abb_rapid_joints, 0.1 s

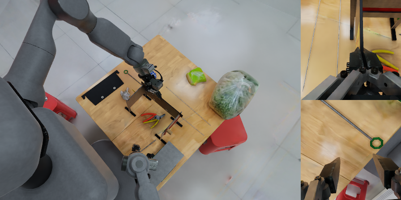R joints -59 47 -26 128 124 27 72, 181 -34 93, 8 29 -95, -79 -57 -24, 52. L joints 136 64 -54 -86 -81 -16 26, 479 67 175, 4 -64 -77, -100 -7 1, 4. Camera 171 -177 1111, 26 28 -93, 73 -68 0
T_ROB_R: MoveAbsJ [-59.2,47.1,-25.7,128.4,123.9,26.8,72.0], vmax, fine, tool0;
T_ROB_R: g_MoveTo 52.0;
T_ROB_L: MoveAbsJ [135.8,64.4,-54.4,-86.1,-81.2,-16.4,26.2], vmax, fine, tool0;
T_ROB_L: g_MoveTo 4.0;

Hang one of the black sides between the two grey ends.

T_ROB_R: g_MoveTo 51.6;
T_ROB_L: MoveAbsJ [136.6,64.7,-54.4,-85.5,-80.8,-16.8,25.8], vmax, fine, tool0;
T_ROB_L: g_MoveTo 0.0;
